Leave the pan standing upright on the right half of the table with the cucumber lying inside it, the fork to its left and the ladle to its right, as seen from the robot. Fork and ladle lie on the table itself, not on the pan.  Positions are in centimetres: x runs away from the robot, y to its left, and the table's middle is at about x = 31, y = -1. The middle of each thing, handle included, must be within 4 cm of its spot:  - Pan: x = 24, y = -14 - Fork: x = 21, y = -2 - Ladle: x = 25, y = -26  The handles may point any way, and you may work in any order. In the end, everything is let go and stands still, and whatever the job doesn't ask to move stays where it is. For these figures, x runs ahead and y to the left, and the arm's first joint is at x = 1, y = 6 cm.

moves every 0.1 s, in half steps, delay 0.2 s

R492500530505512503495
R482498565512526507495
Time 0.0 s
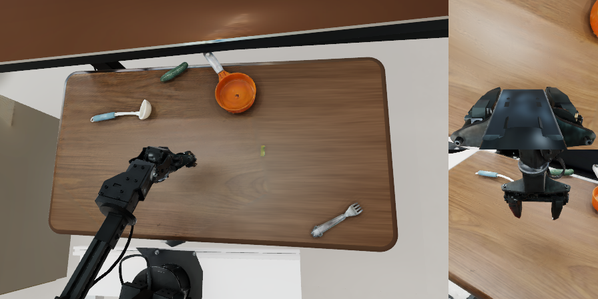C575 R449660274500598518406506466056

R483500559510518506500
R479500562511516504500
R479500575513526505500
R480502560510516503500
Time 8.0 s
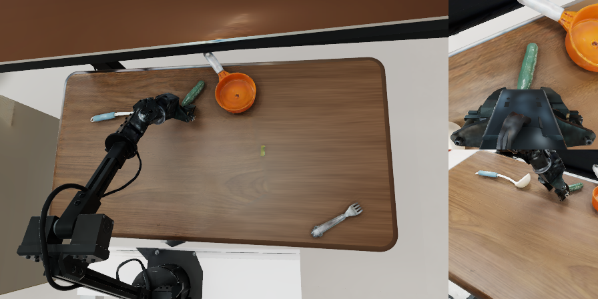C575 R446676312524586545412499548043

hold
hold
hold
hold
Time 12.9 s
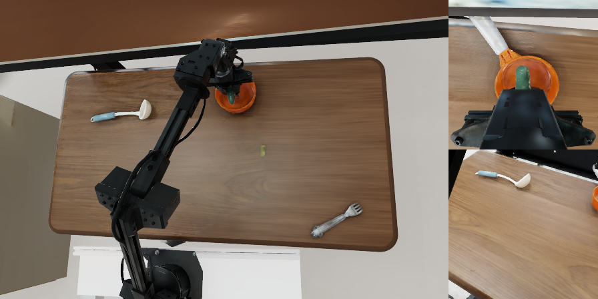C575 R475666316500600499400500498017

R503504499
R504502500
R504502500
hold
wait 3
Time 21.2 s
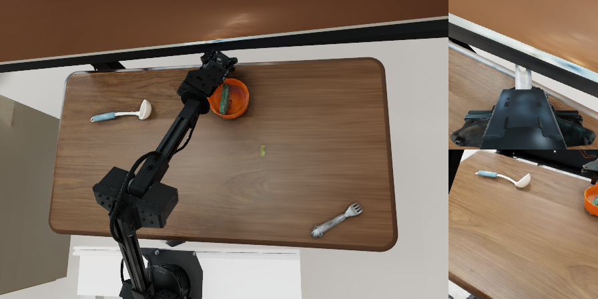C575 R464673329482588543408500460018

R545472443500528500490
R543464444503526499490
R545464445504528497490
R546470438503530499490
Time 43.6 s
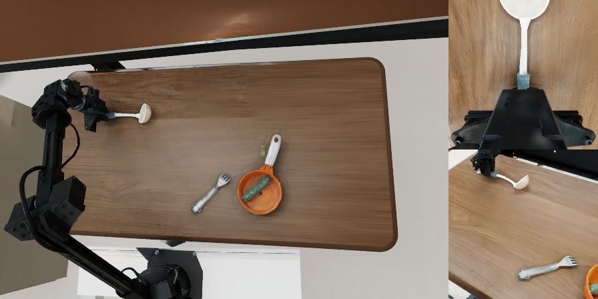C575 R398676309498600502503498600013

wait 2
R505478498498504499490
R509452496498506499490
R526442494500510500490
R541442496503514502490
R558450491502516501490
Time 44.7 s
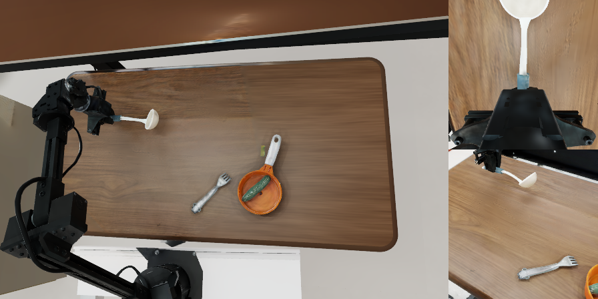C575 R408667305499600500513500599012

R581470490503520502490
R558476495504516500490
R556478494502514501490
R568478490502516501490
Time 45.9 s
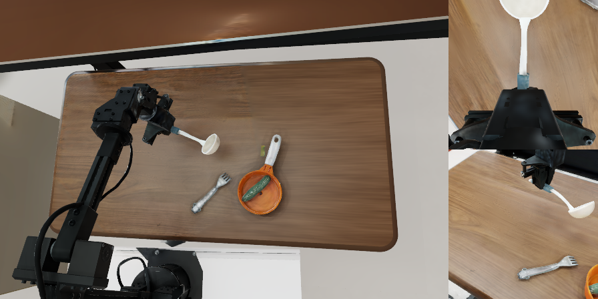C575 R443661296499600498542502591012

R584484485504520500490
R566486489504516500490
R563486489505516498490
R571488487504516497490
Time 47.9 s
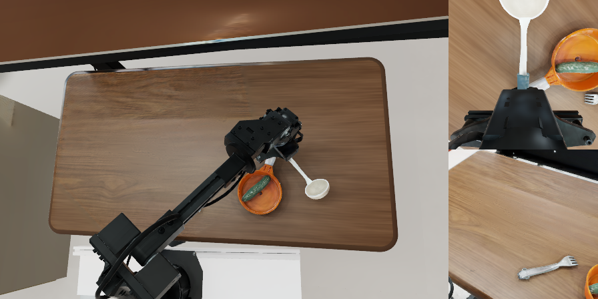C575 R502663283499600501579500562012

R541514488501512498490
R538518489502512497490
R535518490501510498490
R530514491504510497490
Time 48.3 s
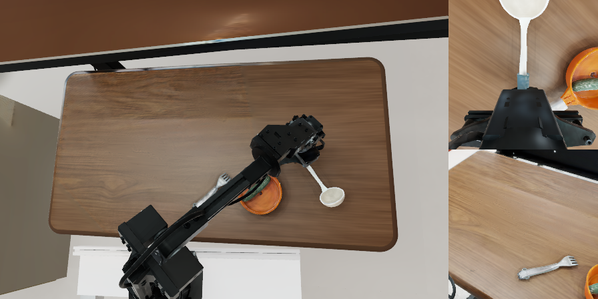C575 R510669281498600499583503556012

R523512497505508496490
R518512496502508497490
R516508495501508498490
R516506495501508498490
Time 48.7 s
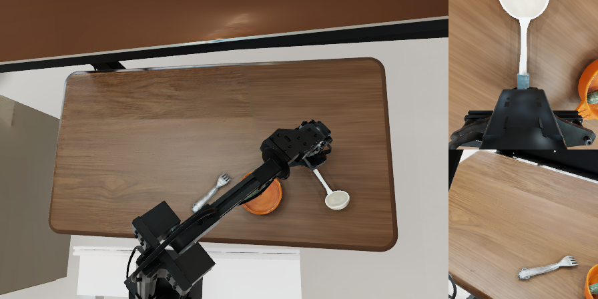C575 R513673280499600500585501553012

R516504495504508497490
R517504494504506497490
R517506494501506498490
R516502495501506498490
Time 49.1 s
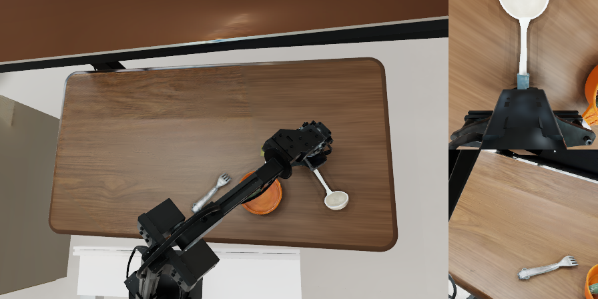C575 R513676281499600500586501552012

R515500494503506499516
R515500494503506499516
R513500493501506498512
R514492496502504497500
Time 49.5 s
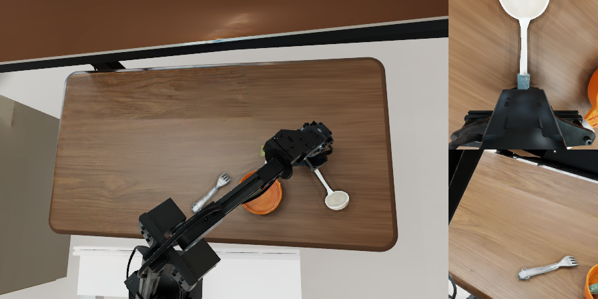C575 R514677280499600500586501551020

R514490496
R511492497
R505494498
R503496499
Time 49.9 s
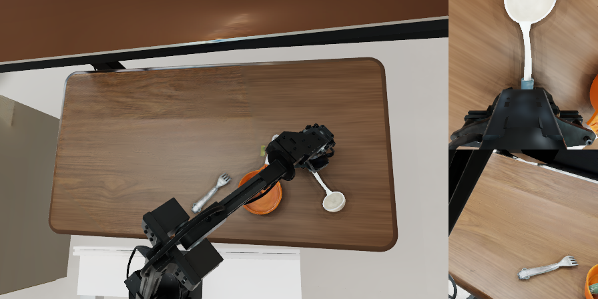C575 R515678280499600500587501549027

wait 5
R500462500
R501422498
R494420503503500499514
R486436504504500497514
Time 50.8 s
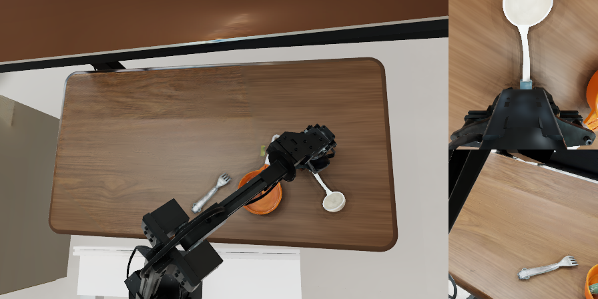C575 R514674279498600499587503549027

R462446502500500500522
R440444505500500500516
R456462505500498500508
R475490509
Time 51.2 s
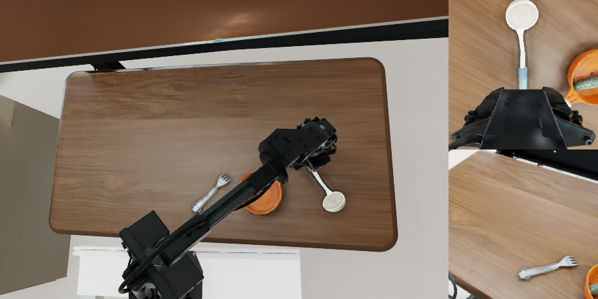C575 R513661278500600501589499546051

R487502502
R490504501
R490502501
R490502501
R492502502
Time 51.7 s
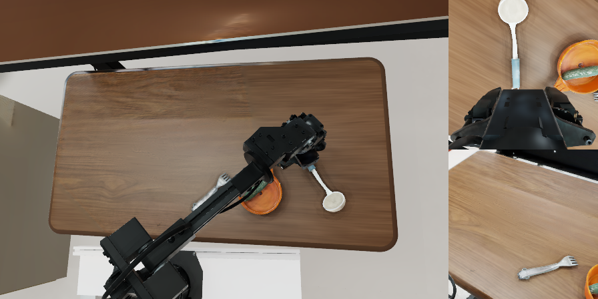C575 R509657279501600502588498547055

R494500503
R496500503
hold
hold
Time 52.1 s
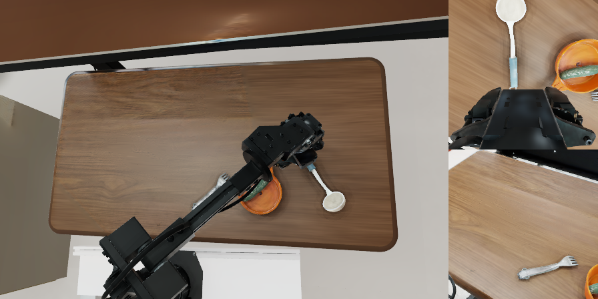C575 R508657279500600501588499548055

hold
hold
hold
hold
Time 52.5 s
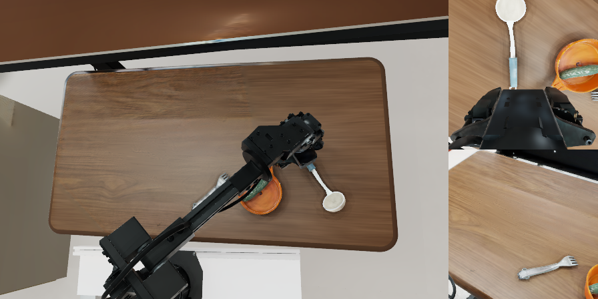C575 R508657279500600501588499548055

hold
hold
hold
hold
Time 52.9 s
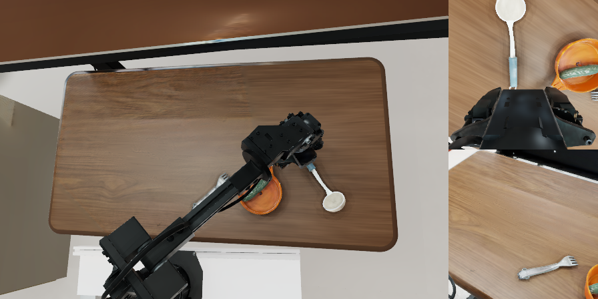C575 R508657279500600501588499548055

hold
hold
hold
hold
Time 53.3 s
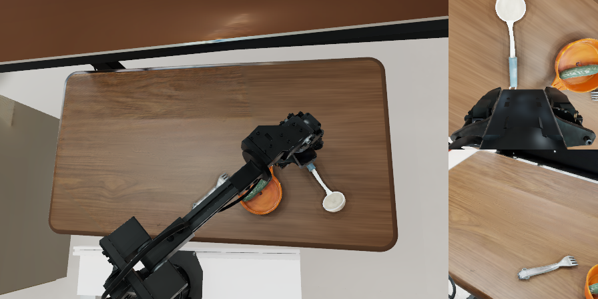C575 R508657279500600501588499548055

done
